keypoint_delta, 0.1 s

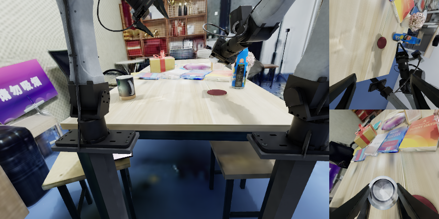R 224 71 716, -21 37 91, 85 53 -2, 40. L -22 -69 675, 65 74 19, 71 -68 20, 87. Camera 231, -2 40 92, 100 6 0

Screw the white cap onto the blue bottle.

R501490483520492503447457505 L531498511513471486547479460
